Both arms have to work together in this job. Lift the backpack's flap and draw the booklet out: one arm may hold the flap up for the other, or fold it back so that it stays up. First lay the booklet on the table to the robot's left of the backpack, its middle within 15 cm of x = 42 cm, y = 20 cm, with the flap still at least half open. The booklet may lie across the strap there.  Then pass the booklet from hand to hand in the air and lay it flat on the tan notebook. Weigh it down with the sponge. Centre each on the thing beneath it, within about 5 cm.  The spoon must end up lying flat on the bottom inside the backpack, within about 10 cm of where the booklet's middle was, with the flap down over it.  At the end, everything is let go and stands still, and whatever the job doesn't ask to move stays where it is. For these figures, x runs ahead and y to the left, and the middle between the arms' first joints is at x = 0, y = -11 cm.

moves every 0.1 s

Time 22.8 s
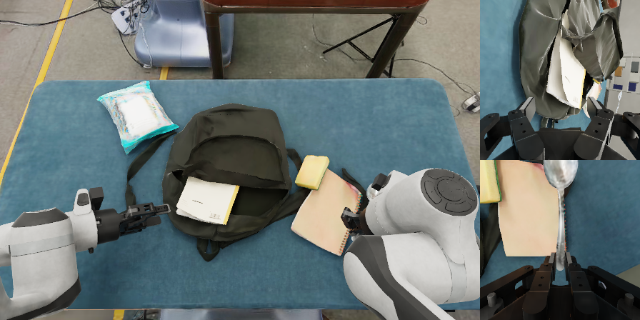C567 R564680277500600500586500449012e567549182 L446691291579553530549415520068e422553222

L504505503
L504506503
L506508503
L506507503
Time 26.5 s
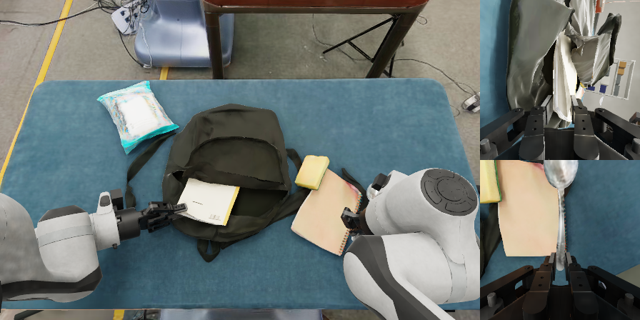C567 R564680277500600500586500449012e567549182 L456698296588535532528407525023e419563240

L500498502
L500497502
L500497502
L500498502
L500498501
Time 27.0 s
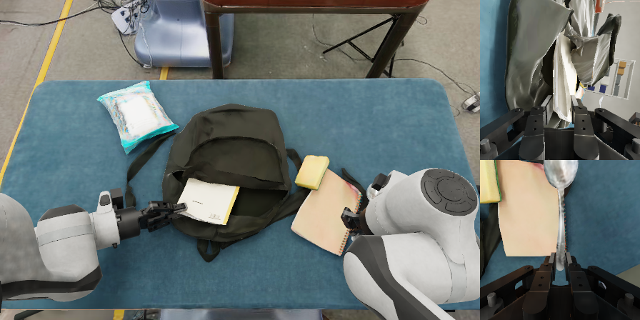C567 R564680277500600500586500449012e567549182 L456698296588535532528407526023e419563239

hold
hold
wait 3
L499496497498499499490
L498492494495499499490
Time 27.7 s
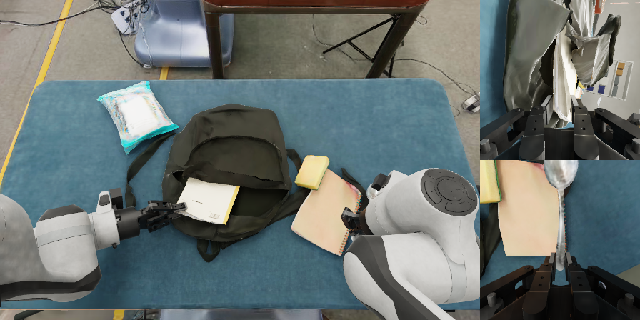C567 R564680277500600500586500449012e567549182 L456697296588535533526408528023e419563238

L498491490495499499490
L498492489496499500490
L500494488497499500490
L500494489497500501490
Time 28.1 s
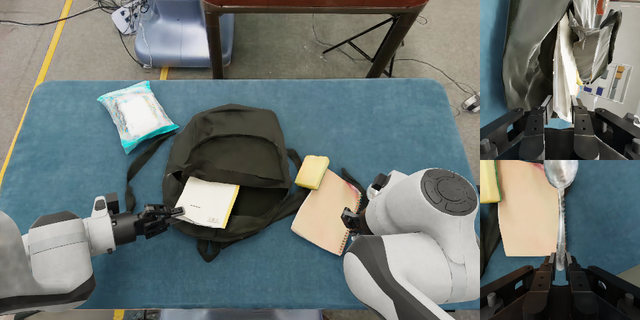C567 R564680277500600500586500449012e567549182 L456693292588535532524409533023e419559234

L500496494
L499500498
L500502499
L500502499
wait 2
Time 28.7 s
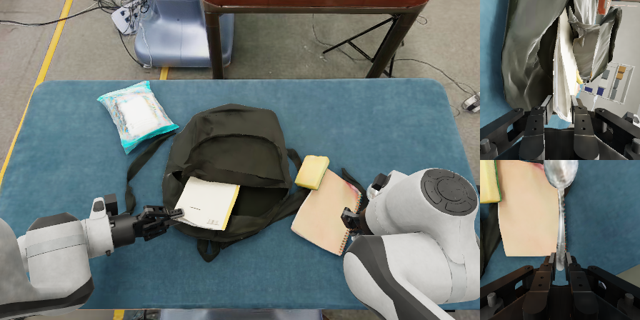C567 R564680277500600500586500449012e567549182 L456692291588536532525409534023e420558232

L499496488500500502490
L498491476500500503490
L497485468499500504490
L497485469499500504490
